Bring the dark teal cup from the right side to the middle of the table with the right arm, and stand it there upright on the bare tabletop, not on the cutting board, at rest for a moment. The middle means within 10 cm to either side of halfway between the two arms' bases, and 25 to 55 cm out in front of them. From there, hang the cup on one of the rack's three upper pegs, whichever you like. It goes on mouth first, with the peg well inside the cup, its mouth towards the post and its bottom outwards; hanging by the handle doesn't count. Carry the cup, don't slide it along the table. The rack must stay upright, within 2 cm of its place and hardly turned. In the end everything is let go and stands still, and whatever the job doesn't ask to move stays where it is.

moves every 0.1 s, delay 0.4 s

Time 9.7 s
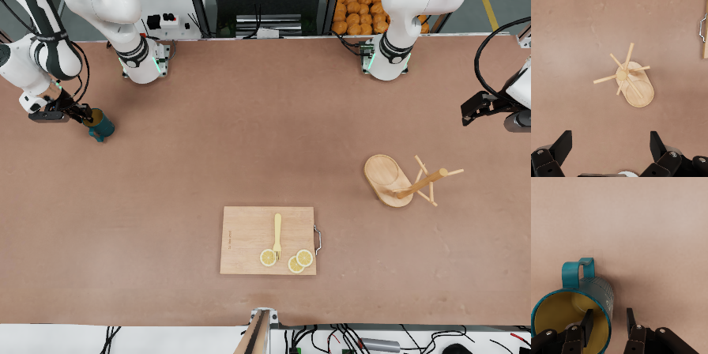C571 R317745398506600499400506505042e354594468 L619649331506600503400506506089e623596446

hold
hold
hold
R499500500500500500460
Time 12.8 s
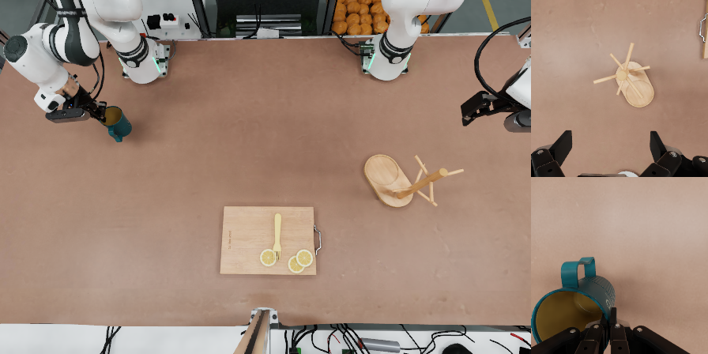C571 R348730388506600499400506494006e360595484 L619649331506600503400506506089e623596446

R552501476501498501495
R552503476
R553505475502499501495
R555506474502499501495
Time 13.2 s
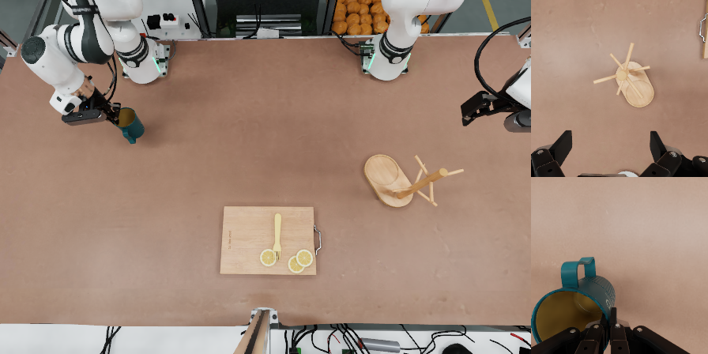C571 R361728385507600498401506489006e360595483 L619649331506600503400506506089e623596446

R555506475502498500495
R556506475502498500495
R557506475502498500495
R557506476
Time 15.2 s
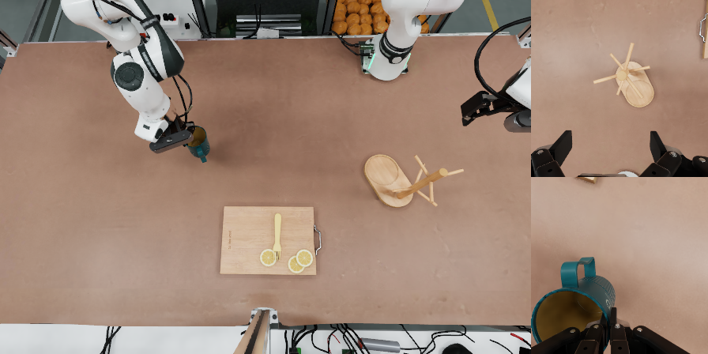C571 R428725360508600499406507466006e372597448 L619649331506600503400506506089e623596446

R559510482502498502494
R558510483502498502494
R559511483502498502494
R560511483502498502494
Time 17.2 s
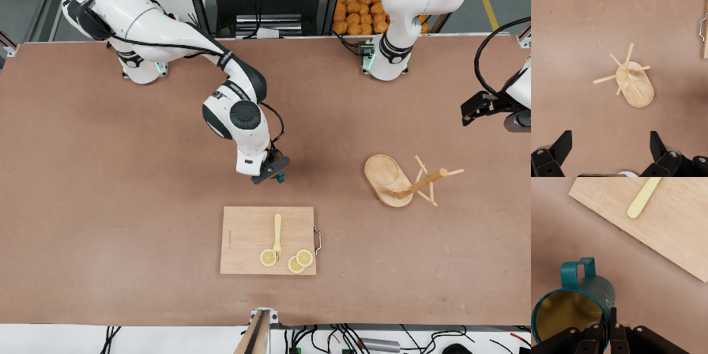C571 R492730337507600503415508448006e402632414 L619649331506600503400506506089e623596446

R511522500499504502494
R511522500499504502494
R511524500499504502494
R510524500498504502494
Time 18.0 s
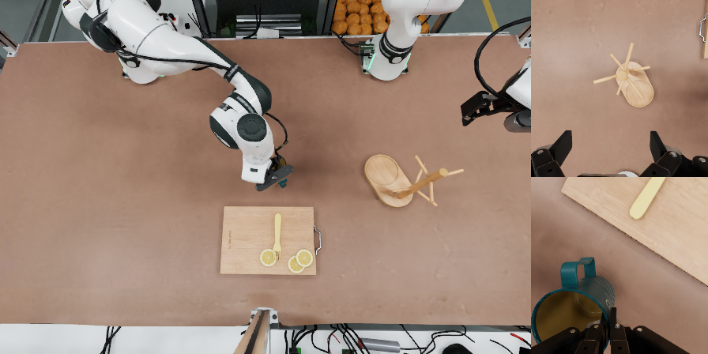C571 R493738336506600504415508449006e404637411 L619649331506600503400506506089e623596446

R509521501499504502494
R509519501499504502494
R510518501498504501494
R510517501498504501494
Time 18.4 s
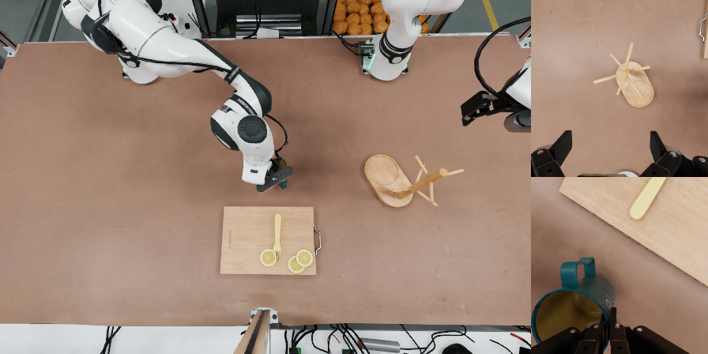C571 R493739336507600504415508449006e405638411 L619649331506600503400506506089e623596446

R510517501498504501494
R509516502499503501494
R507512501
R504505499
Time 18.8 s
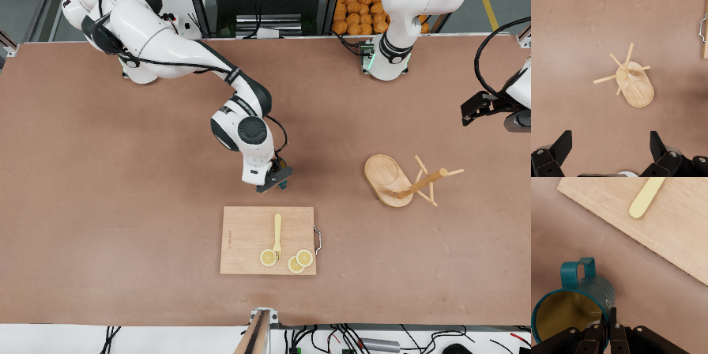C571 R493740336506600503414507449006e405639411 L619649331506600503400506506089e623596446

R501500497
hold
hold
R499499501
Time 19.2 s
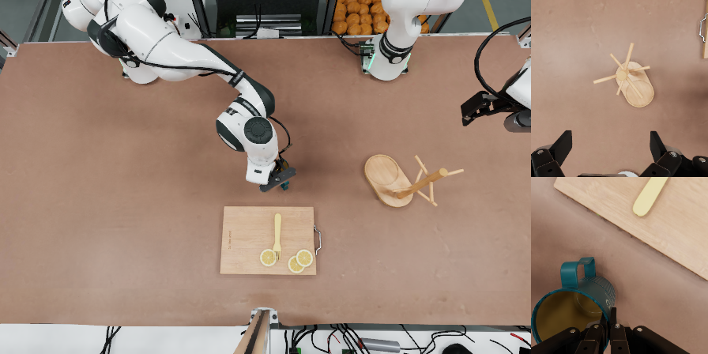C571 R496745336505600502413506451006e407641410 L619649331506600503400506506089e623596446

R498499501
R498499501
R498499501
R498499501
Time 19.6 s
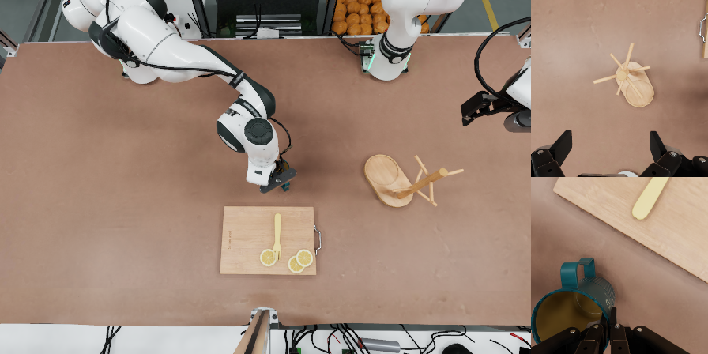C571 R496745336506600502413506451006e407642410 L619649331506600503400506506089e623596446

R498499501
R498499501
R498499501
R498499501
R498499501
R498499501
R499499501
R499499502
R500499503
R500499503
R500499503501499501536
R500499503501499501536
R500499503501499500536
R501499500500500500522
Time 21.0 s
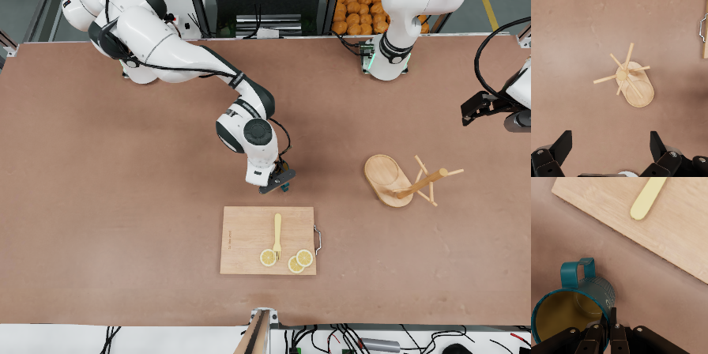C571 R495745335506600502413506452006e407642410 L619649331506600503400506506089e623596446

R501499499500500500508
hold
hold
hold
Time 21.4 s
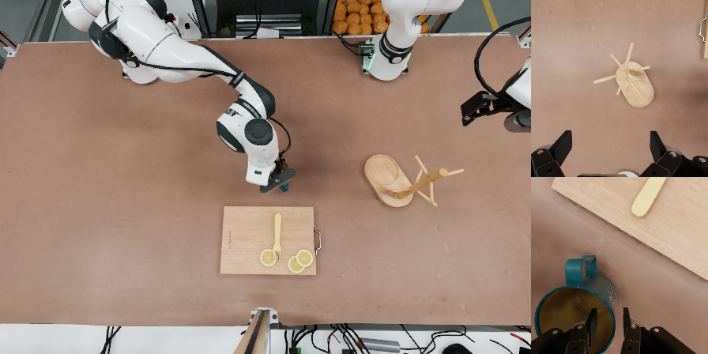C571 R495744336505600503413506451043e407642410 L619649331506600503400506506089e623596446

hold
hold
hold
hold
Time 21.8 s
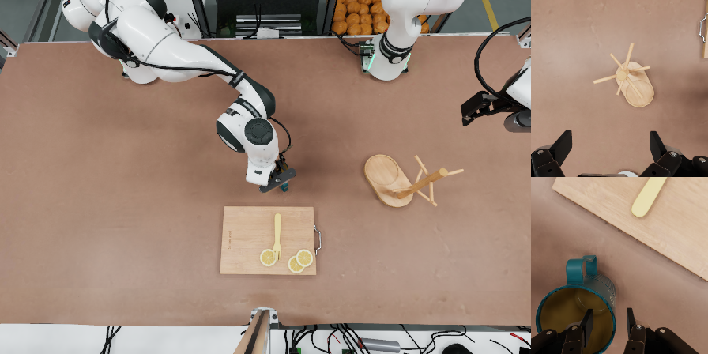C571 R495744336505600503413506451042e407642410 L619649331506600503400506506089e623596446

R500495499 L496503501500499499500
R500488499 L491507502500497497500
R498474499 L480515505499493494500
R497462499 L470523508499490491500
R497464501 L473521508498492491500
R490463503 L471522510498492490500
R484465505 L472523511497492489500
R482472505 L477520511496492490500
R471478508 L474522512495492490500
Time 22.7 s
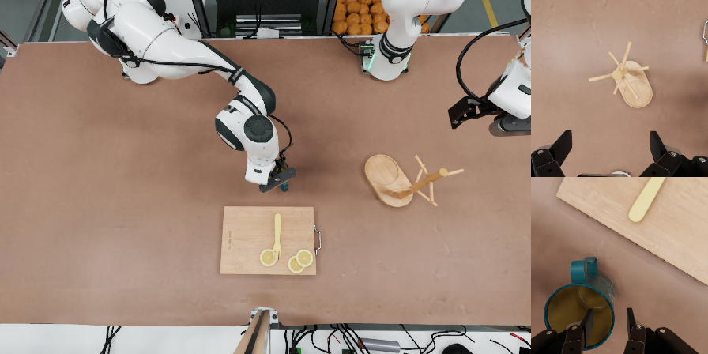C571 R495736335504600502413505452042e406640411 L612653332511599504401511499089e622596446

R463483512 L472523513495492489500
R464489514502499498500 L477519512495493490500
R460491515502499498500 L474520513495494489500
R458492516501499497500 L472522512494494489500
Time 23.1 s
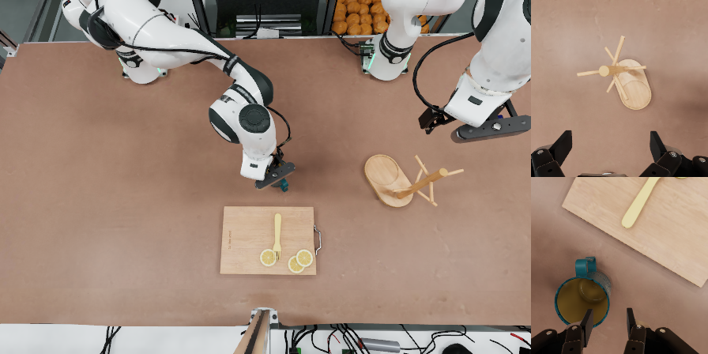C571 R491726333504600500412504452042e403634413 L603660334519598504402519491089e619596446

R463494516501500497500 L476520510494494490500
R460494516501500497500 L473522509494495490500
R458493516501500497500 L471524507493495490500
R464494515501500497500 L474522505494496491500
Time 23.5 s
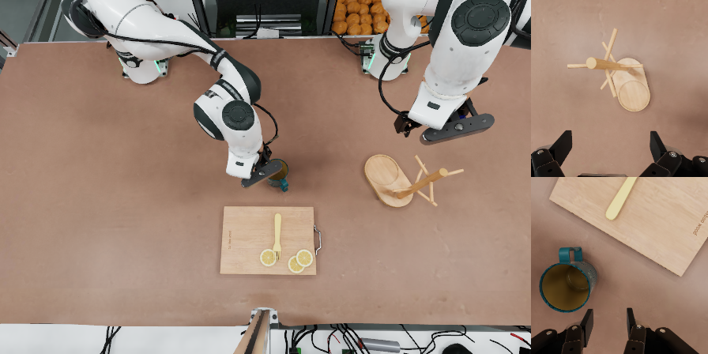C571 R481723334503600501413503451042e397626415 L594667338528596502405528484089e617596447

R461493515501500497500 L471525505493496491500
R460493515501500497500 L470526505493496490500
R465494514501500497500 L473523504493497491500
R462493514500500497500 L470525504493497491500
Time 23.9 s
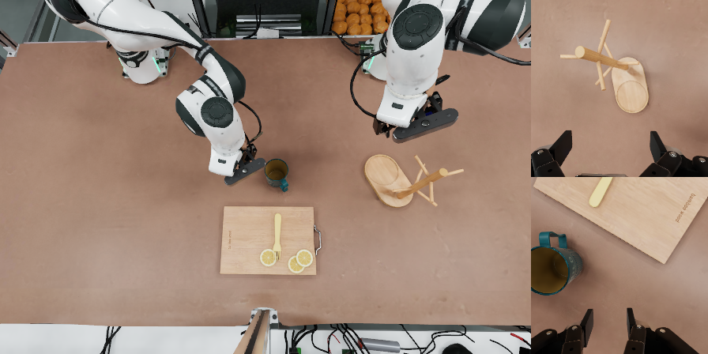C571 R469721335503600502413503451042e391619418 L584673341536593498409535478089e615596447

R460492514500500496500 L468526504492497491500
R465493514500500496500 L473523503492498493500
R462493513500500497500 L470524504491498492500
R461493513499500497500 L469525505490499492500
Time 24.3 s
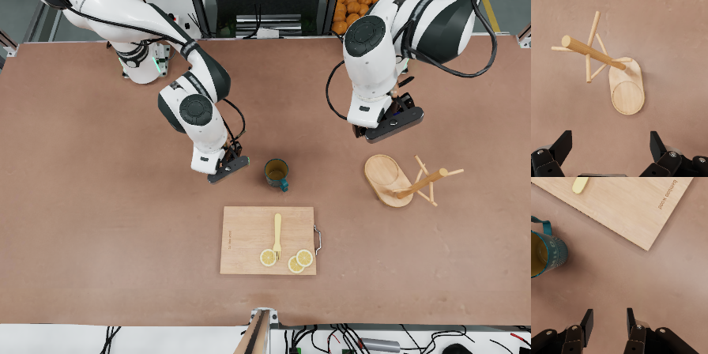C571 R459719337502600503413503451042e386613422 L575680344543590495413541473089e612597444

R466494512499500497500 L472522504491499493500
R472494511499501496500 L469524505491500493500
R477495511499501496500 L468525505490500493500
R483496509499501496500 L472521503491500494500
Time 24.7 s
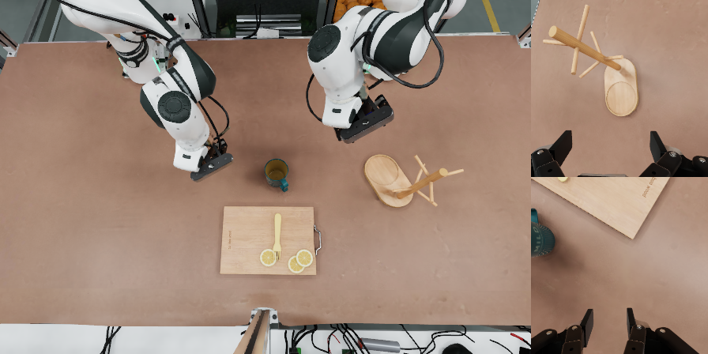C571 R448717338502600503413504451042e381608426 L566687346550586489417544467089e608599440

R489498508499500497500 L469523504490500494500
R494499507499500497500 L467524504489500493500
R497499506499500497500 L470520502489500494500
R498499505499501497500 L466521503489500494500
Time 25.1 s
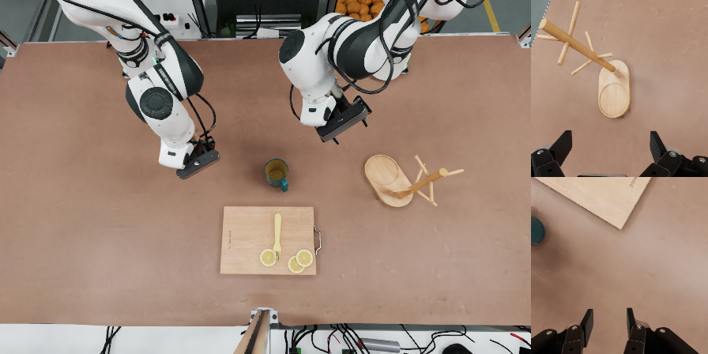C571 R440716340503600503413504451042e378605430 L557694349555582482419546464089e603601437

R499499504499501496500 L464522504488500494500
R499499504499501496500 L469518503489500494500
R497499504 L467520504488501494500
R496498503 L465521504487501495500
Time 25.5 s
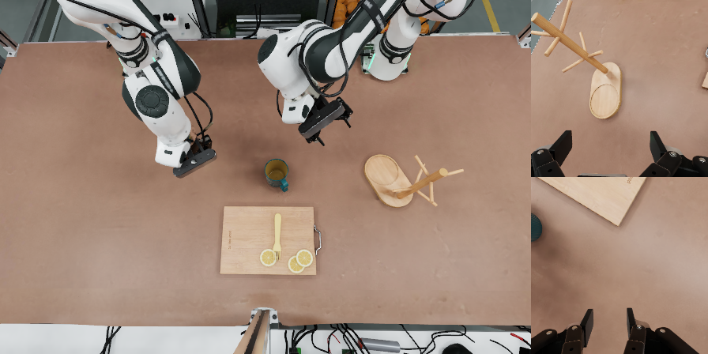C571 R439716341502600503413504451042e377605431 L548702352558577473421546460089e598604433

R497498502 L469518503488501495500
L467519504487501495500
L465521503485501495500
R502501498 L468518502486501496500
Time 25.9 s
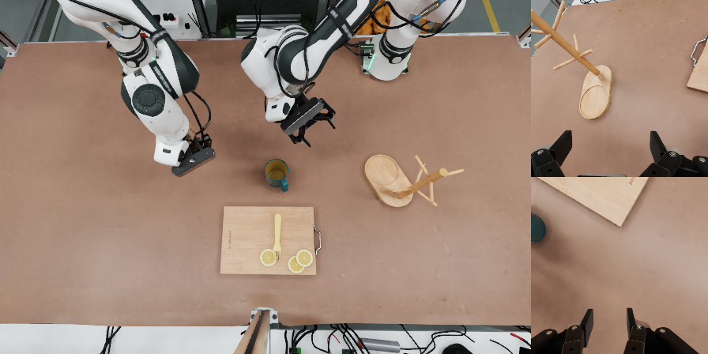C571 R439716341505600503413506451042e377604433 L538708354561571464422544456089e591609430

R502502498 L466520503485501496500
R502502498 L465522503484501497500
R502502498 L469518501485501497500
R502502498 L466520502484502497500
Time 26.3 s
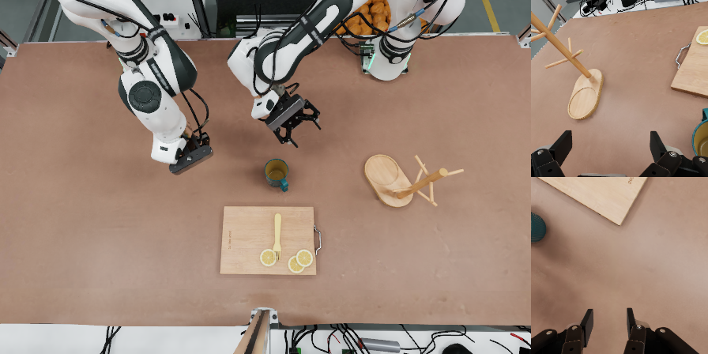C571 R439715342506600502413506451042e376603434 L529715357562564454422541452089e583614428

R502502498 L464521502482502498500
R502502498 L468518502484502498500
R502502498 L466520503482502499500
R502502498 L464521503481502499500
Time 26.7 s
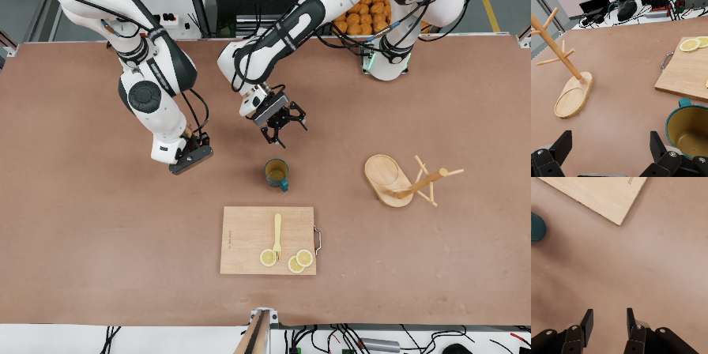C571 R438715342506600502413506451042e376603434 L520722359561556444421535449089e574622428

R502502498 L468518501482502499500
R502501498 L467521501481502500500
R502501498 L465525500479503500500
R502500498 L469522498481502501500
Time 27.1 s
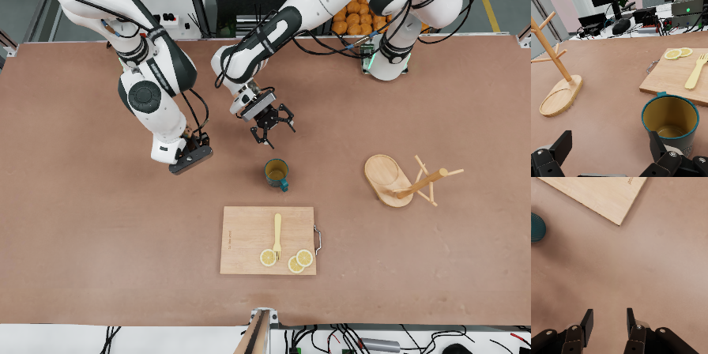C571 R438715342506600502413506451042e376603434 L510729361559547434419527447089e565630430

R502499498 L473524495481502501500
R502499499 L478523491482502501500
L482521488483502502500
L487516489486501501500
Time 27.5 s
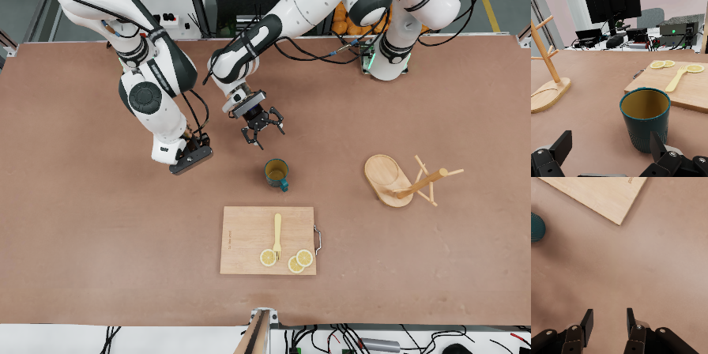C571 R439716342506600502413506451042e376603433 L501736362556535425417517447089e557641433

L493511489489501501500
L497506489490501501500
L499503489492501501500
L500501490493501501500
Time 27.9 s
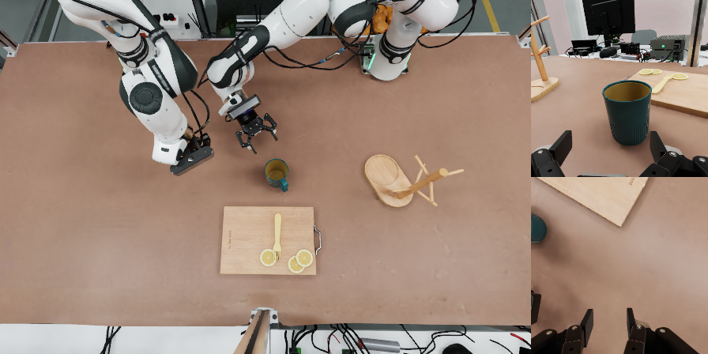C571 R439716341506600502413506451042e376603433 L496744360553525419415507447089e551652435

L499501491493501500500
L498501492494501500500
L499503492495501500500
L499504493496501500500
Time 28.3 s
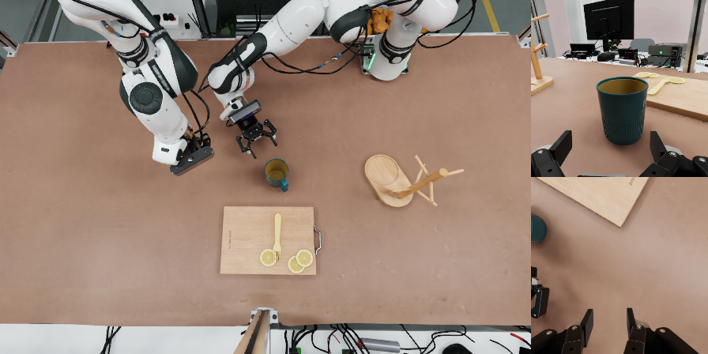C571 R439716341506600502413506451042e376603433 L496747358552521417415503447089e550657435

L498503494497501500500
L497502495497501500500
L496501496497501500500
L496500496497502500500
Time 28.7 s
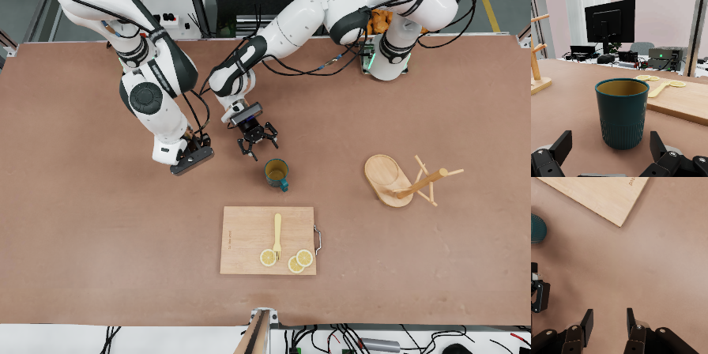C571 R439716341506600502413506451042e376603433 L498748356552519417415502447089e549658435

L496500497497502500500
L496500497
L496500498
L497500499
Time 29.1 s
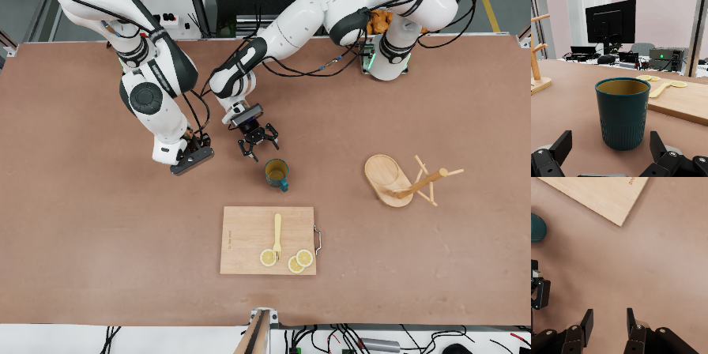C571 R439716342506600502413506451042e376603433 L498749355553519417415502447089e549659435

L497500500
L499500500
hold
hold
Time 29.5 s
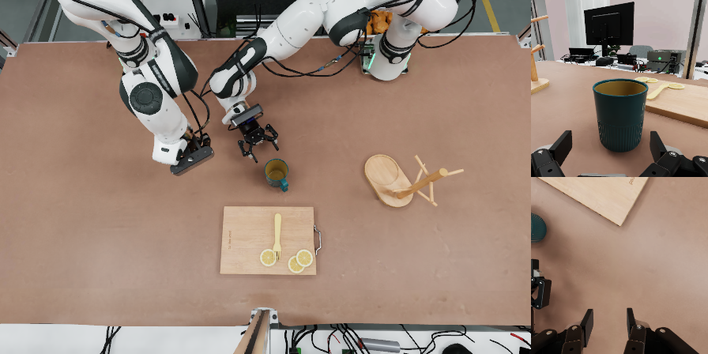C571 R439716342506600503413506451042e376603433 L497749355552517416415501448089e549659435

hold
hold
hold
hold
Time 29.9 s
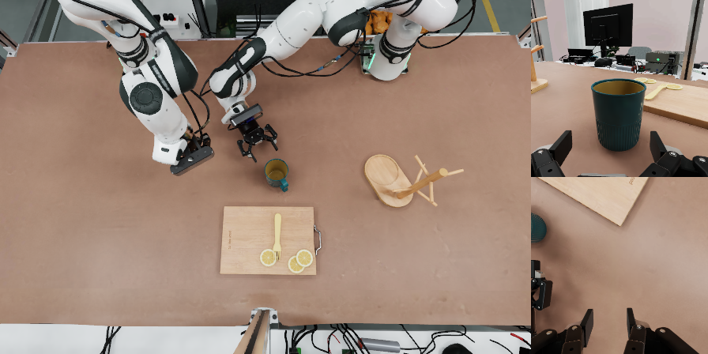C571 R439716342506600503413506451042e376603433 L497749354551516416414500448089e549660435

L502501496
L503502491
L507504481
L510507473
L515510467
L516511467
L513510475
L512509481
L509507485
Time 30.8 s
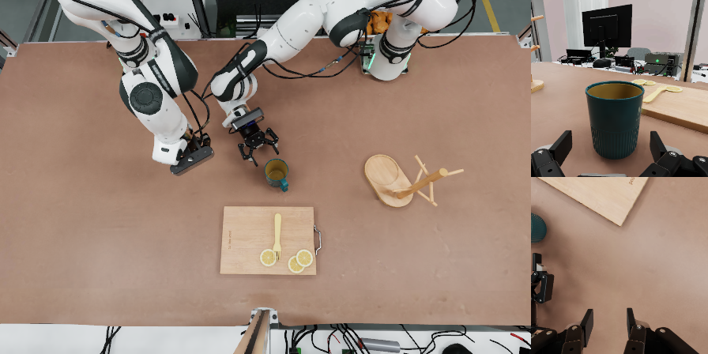C571 R439716342506600503413506451042e376603433 L498749348551516415414499449089e550660433

L508506487
L507505490
L507505491
L507505491
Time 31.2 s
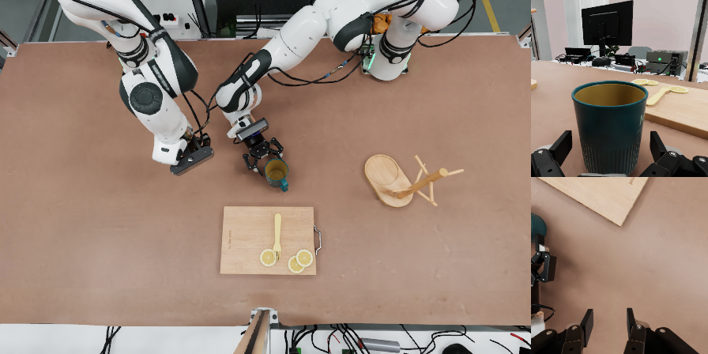C571 R439716342506600503413506451042e376603433 L502752341551516416415500448089e551661430

L508505491
L508505492
L507505493
L507505493
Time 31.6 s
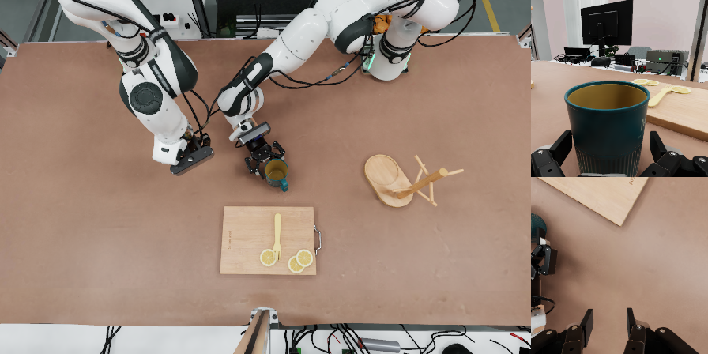C571 R439716342506600503413506451042e376603433 L504753338551516416415500448089e551662429

L506504495
L505503497
L504503499
L503502499
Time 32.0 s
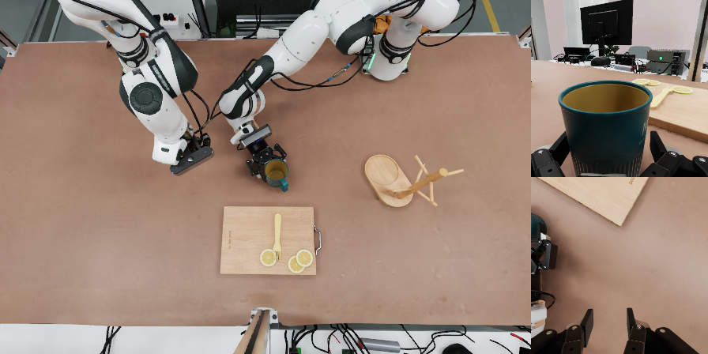C571 R439716342506600503413506451042e376603433 L505753336551516416415500448089e552662428

L503502499
L503502499
L503502500
L503502500
L502501501
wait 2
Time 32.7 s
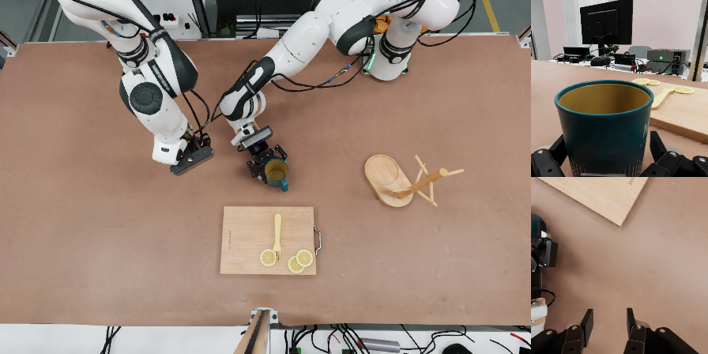C571 R439716342506600503413506451042e376603433 L506754335551516416415500448089e552662427

hold
hold
hold
L501498500
